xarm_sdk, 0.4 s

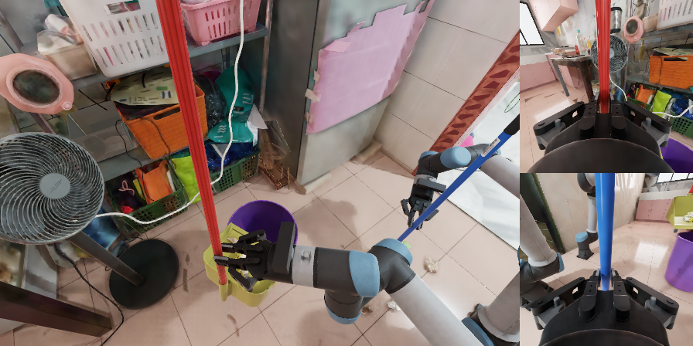R 458 -208 337, -38 85 -37, 92 40 0, 19. L 727 450 677, 80 56 -22, 56 -82 -10, 19. Camera 524 519 1205, 47 -41 -78, -67 -74 -1
right.set_servo_cartesian([458.2, -207.8, 337.1, -179.6, -68.5, 113.4])
right.set_gripper_position(188)
left.set_servo_cartesian([726.8, 450.5, 676.7, -155.9, -76.1, 10.7])
left.set_gripper_position(189)

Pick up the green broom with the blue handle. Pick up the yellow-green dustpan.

right.set_gripper_position(3)
left.set_servo_cartesian([754.9, 358.3, 711.9, -110.4, -68.2, -32.8])
left.set_gripper_position(3)
